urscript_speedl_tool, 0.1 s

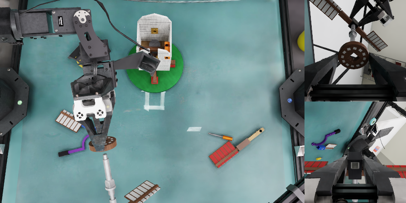R -78 570 -130, -77 60 20, -62 -67 -40, 22. L -101 487 37, 10 43 -90, 10 -90 -42, 49. Camera 786, -2 98 22, 100 2 0

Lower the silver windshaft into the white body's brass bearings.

speedl(in_tool([0.000, 0.000, 0.000, 0.00, 0.00, 0.00]), a=5) # right
rq_move(255) # right
speedl(in_tool([0.001, -0.006, 0.013, 0.00, 0.00, 0.00]), a=5) # left
rq_move(229) # left
